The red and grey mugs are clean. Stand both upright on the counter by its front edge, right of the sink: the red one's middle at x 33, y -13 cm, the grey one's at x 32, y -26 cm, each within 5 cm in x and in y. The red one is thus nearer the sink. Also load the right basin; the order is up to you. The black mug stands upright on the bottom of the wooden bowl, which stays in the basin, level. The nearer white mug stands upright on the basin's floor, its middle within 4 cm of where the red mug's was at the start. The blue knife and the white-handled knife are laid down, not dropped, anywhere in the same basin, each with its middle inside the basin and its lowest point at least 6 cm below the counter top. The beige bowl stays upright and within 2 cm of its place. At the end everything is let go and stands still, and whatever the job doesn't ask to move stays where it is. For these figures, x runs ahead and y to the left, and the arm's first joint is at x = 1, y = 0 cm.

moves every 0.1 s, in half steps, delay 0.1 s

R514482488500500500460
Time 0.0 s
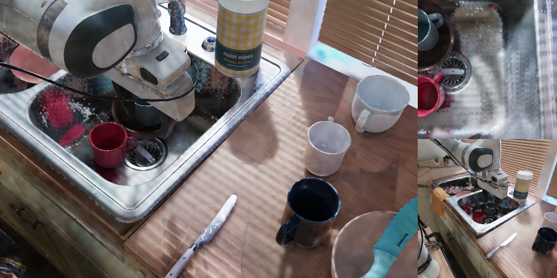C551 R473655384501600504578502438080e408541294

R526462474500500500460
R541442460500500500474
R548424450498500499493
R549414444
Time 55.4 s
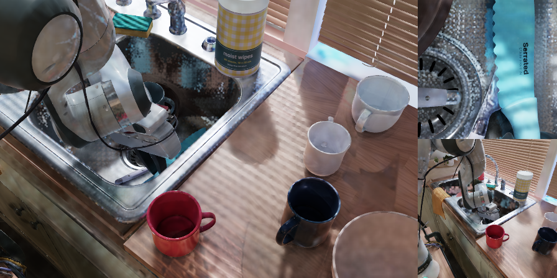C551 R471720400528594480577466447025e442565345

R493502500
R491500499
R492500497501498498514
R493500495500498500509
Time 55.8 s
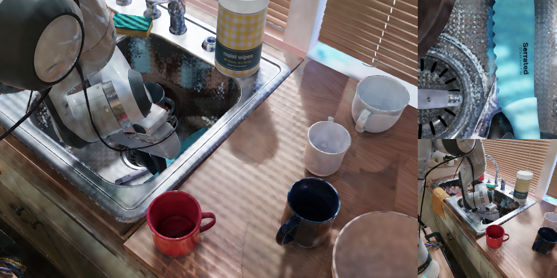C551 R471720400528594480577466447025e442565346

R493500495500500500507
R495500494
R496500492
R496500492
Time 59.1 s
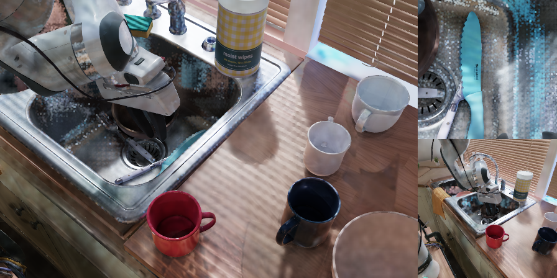C551 R474682400529594482577466446034e427547324

R556392469503500512512
R557412472502498514512
R560430474502498514507
R563438476502498514500
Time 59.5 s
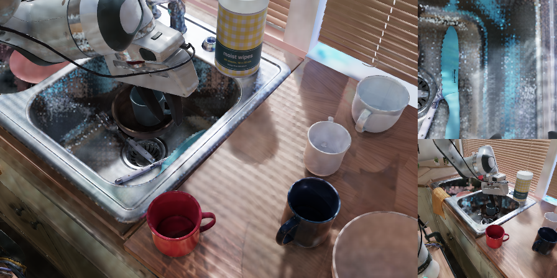C551 R482665396526595485578470445045e421543313

R570444481504498515500
R574448482504498515500
R579452482504498515500
R582456482506500516500
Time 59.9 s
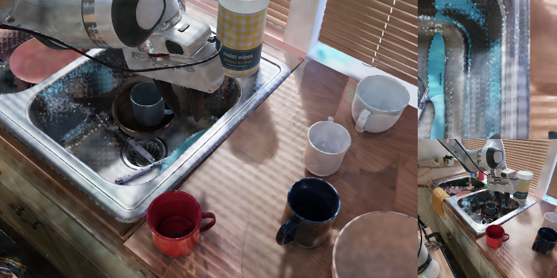C551 R492657391522597487579474445045e420542309

R584462482506500516500
R587466481506498516500
R590474481506498516500
R592480485506498519500
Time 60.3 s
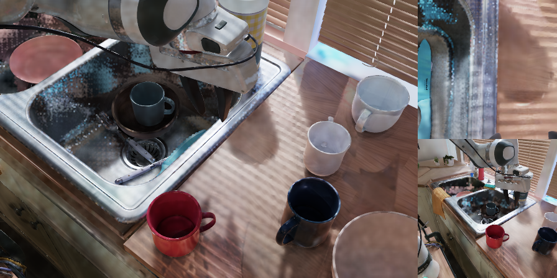C551 R504651386518598490580480443045e422542308

R595488487506498519500
R599494489506498519500
R602500492506498519500
R603502493506498519500
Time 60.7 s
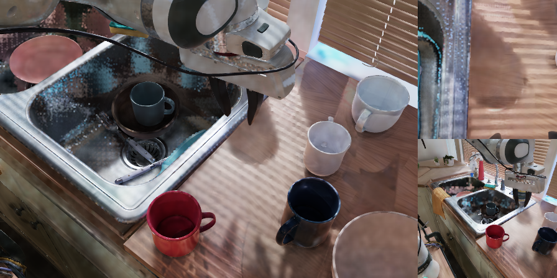C551 R516647381513599494581486443045e425543308

R605502491507496517500
R606500492507496517500
R605500491507496517500
R606498489509496519500
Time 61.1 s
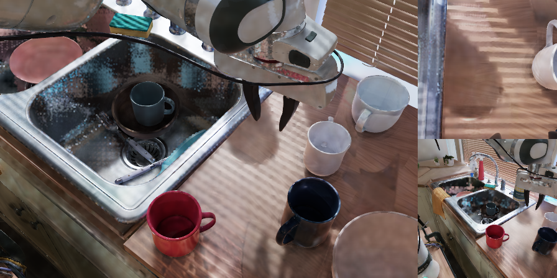C551 R529646377507600497581492442045e432545310

R607500491509496519500
R607500491509496519500
R610502490509498519500
R609502492510496517500
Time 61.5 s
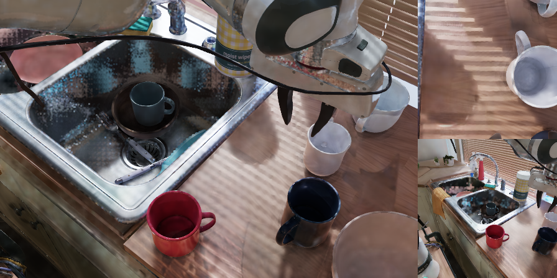C551 R541643372502600500581499442045e439548313

R585506502507496515500
R576518503508496513500
R567528506508496513500
R564532504508496513500
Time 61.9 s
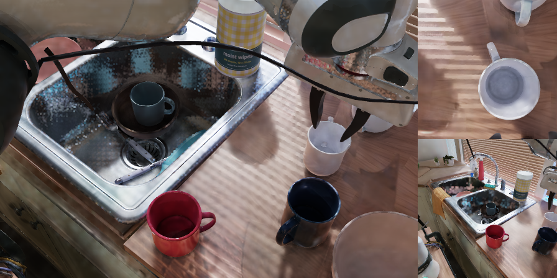C551 R552643369497600502581503442045e447552316

R552528503507496510500
R540532506506496509500
R529534511507496507500
R521536512507494507500
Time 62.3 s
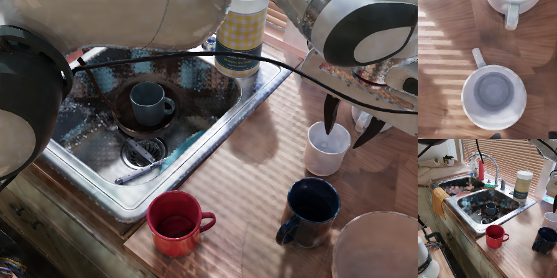C551 R557646368495600503581505442045e452555317

R519536511505494506500
R522534511505496506500
R522534511507496505500
R523536512507496505500
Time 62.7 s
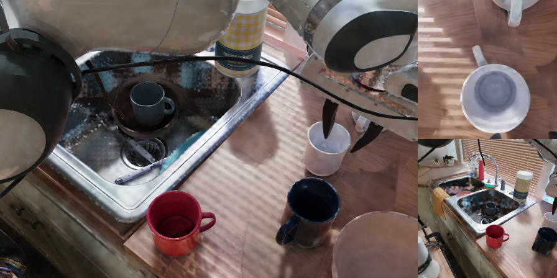C551 R557649368494600502581507442045e453556318

R525534510508496503500
R526528511508496503500
R525524510508496503500
R523520512508496503500
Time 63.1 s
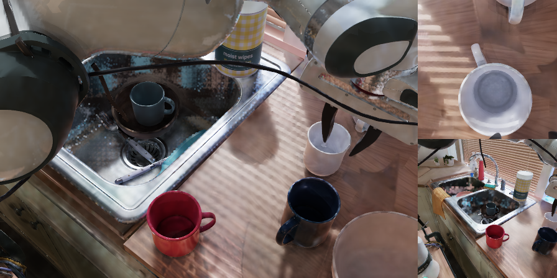C551 R557651368493600502581507442045e454557318

R523518512509496501500
R523516512509498501500
R523516512509498501500
R521516508506498502500
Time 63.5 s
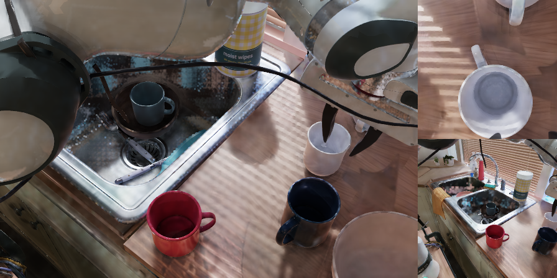C551 R557651369493600503581508442045e455558318

R517512507
R511508508
R504500508
R498496506
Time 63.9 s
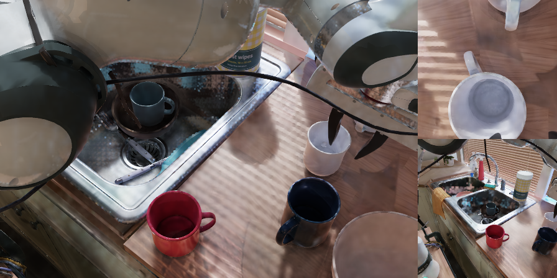C551 R560654369492600505582510443045e457560319

R494494501
R492494497
R493496495
R492496494
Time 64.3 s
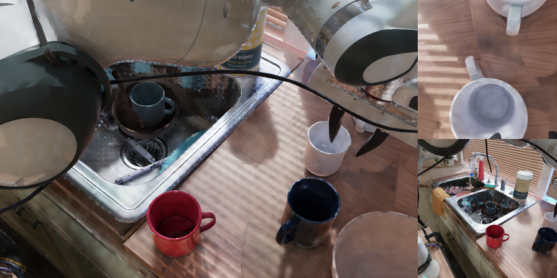C551 R561654370492600506582509444045e458560319

R491496496
R491496496
R492496497
R491496496
R492498497
R492498497
R494500498
R497502498
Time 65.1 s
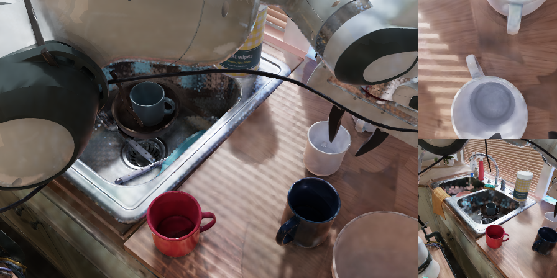C551 R560653370492600506582510444045e458560319

hold
hold
hold
R517512514
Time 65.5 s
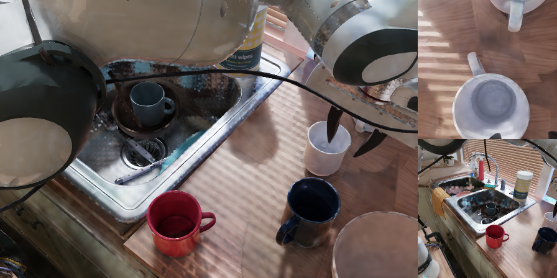C551 R559653370492599506582510444045e457560319

R531526529
R536542533
R540558533
R540562526
R537558521
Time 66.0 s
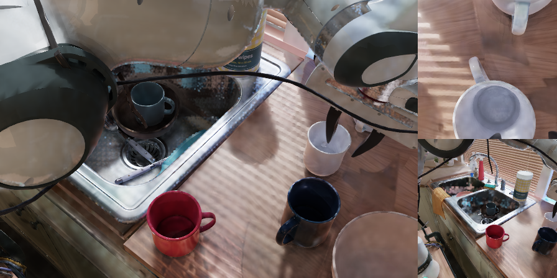C551 R560657372491599505582511444045e459561320

R533540516
R528522515
R527510514
R527506514
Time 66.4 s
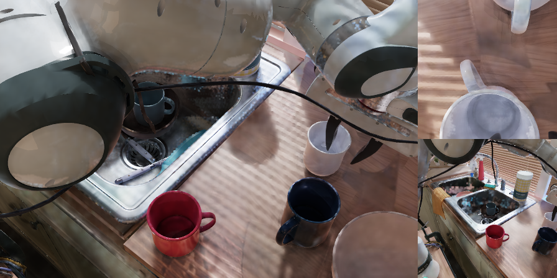C551 R561662372490599505582511444045e462564322

R522508513
R517510510
R510510507500500500460
R505506503500500500460
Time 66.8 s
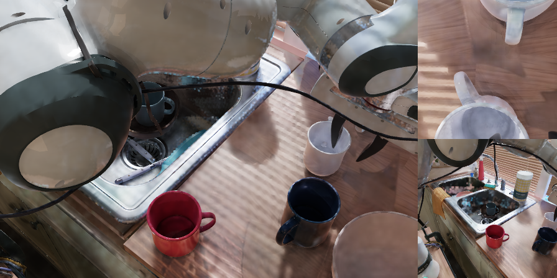C551 R564663374492600505582510443038e463566322

R499502502500500500468
R497496500500500500488
R493494495500500500494
R493494495500500500494
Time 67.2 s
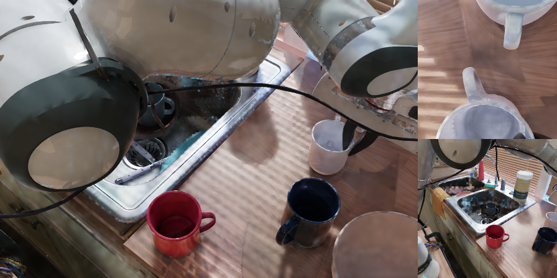C551 R565663375492600506582510443006e464567323

R493494495500500500494
R489468495
R487444494
R486420492
R480398490
R478414489
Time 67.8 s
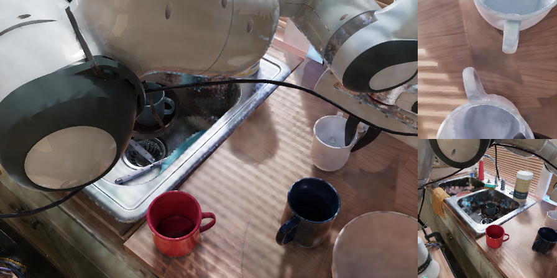C551 R566659375493600506582509443006e463566322

R479438488
R480466486
R482484487
R484488488
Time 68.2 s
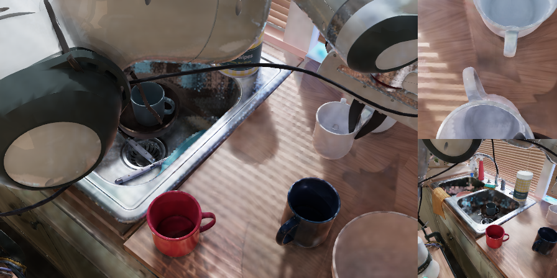C551 R565651375493600507582509443006e461563321

R487488488
R490488490
R491488491
R496492492
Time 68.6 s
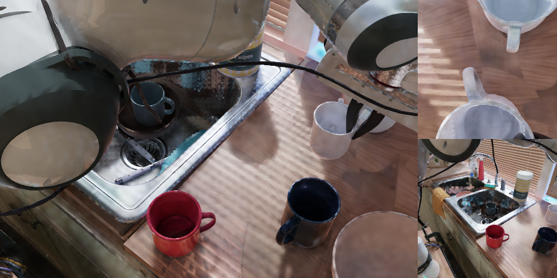C551 R563650374492599506582510443006e461563321

R496498492
R499502494
R500504497
R503504500
